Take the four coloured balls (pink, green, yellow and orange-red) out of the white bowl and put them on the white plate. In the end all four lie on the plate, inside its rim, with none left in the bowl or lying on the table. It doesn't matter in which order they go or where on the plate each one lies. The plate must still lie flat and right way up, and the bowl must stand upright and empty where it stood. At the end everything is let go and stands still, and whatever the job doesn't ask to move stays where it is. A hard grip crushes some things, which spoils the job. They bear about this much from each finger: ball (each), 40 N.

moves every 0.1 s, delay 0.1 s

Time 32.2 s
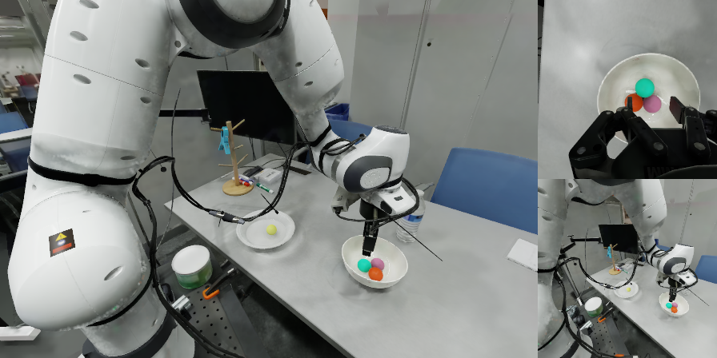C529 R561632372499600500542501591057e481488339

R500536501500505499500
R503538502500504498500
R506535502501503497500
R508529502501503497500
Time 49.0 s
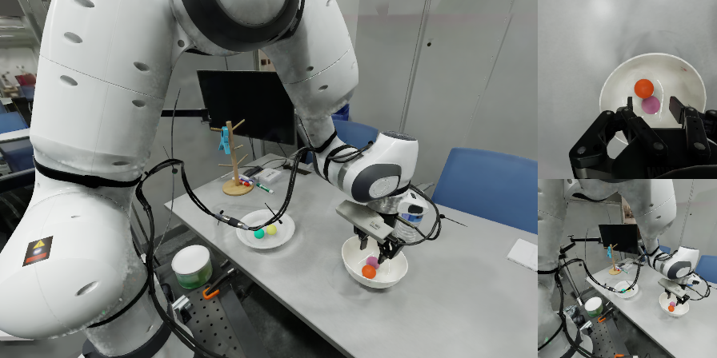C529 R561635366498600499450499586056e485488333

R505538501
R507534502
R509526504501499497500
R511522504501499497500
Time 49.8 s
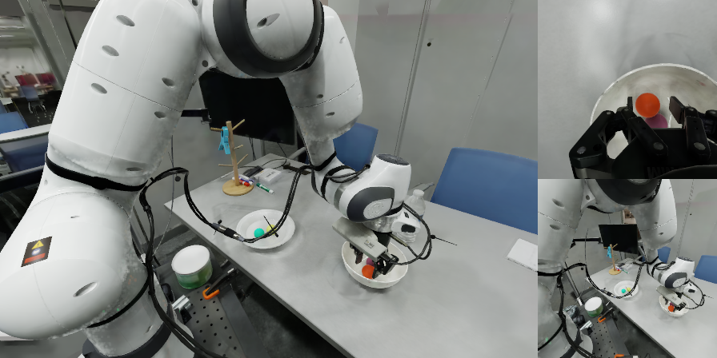C529 R560647365497600499450500587056e490495335

R510517504501499497500
R510515504501499497500
R510514504502499497500
R510512504502499497500
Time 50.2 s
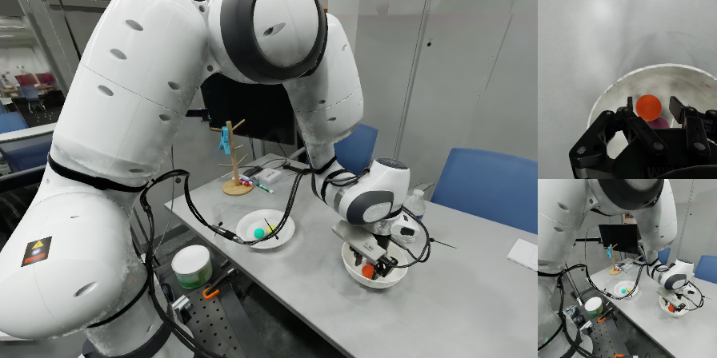C529 R560649365497600499450500587056e491496336

R509510503501499497500
R509508503501499497500
R509508503501499497500
R509508503501499497500
R509508503501499497500
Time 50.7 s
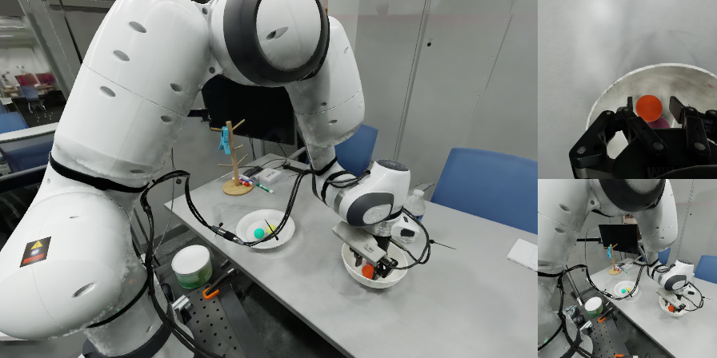C529 R560649365498600499450499586056e492497336

R507507502
R505506502
R503503501
hold
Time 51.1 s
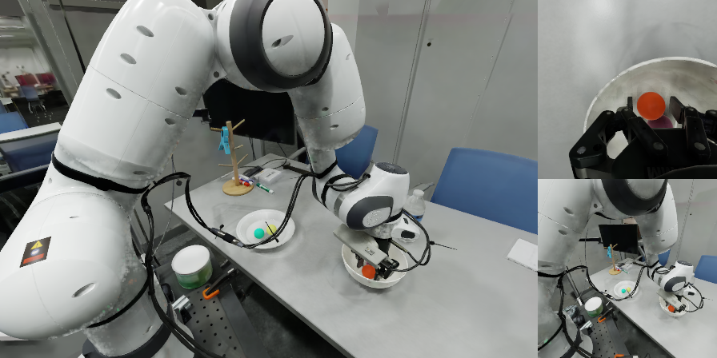C529 R562652366499600500449500586056e493498336

hold
R500498500
R499498500
R499498499
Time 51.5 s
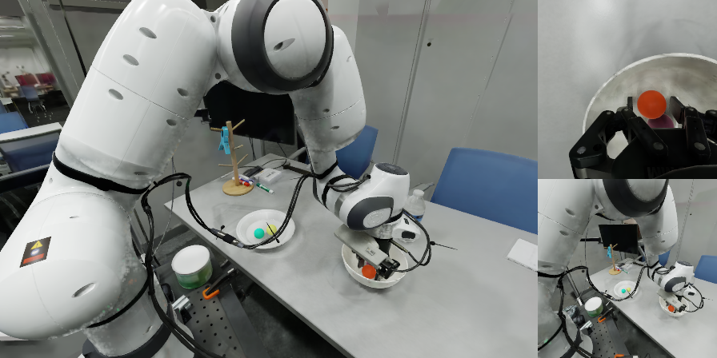C529 R563652366500600500449500586056e493499337

R498499499
R498499499
R498499499
R498499499
R498499499
R498498499500500500463
R498498499500500500463
R498498499500500500468
R498497499500500500479
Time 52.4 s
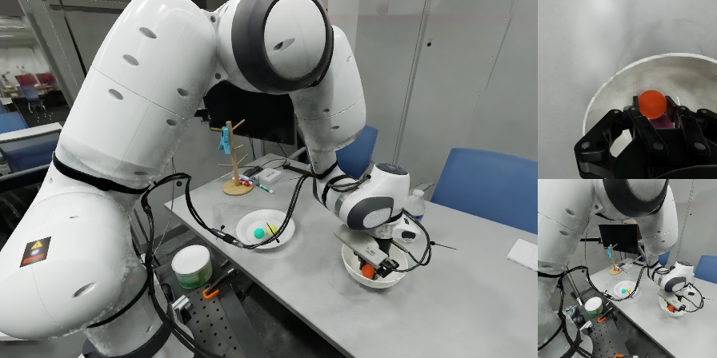C529 R563652366500600500449500586039e493499337

R498497499500500500481
R498497499500500500481
R499491499500500500481
R499485500
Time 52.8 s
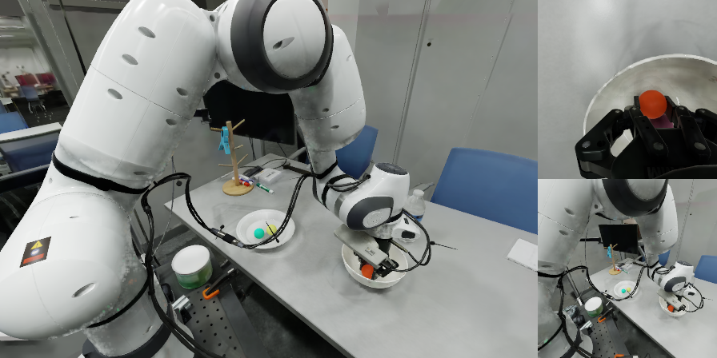C529 R562651366500600500449500586039e493498336

R499472500
R499461499
R494453500
R490449501
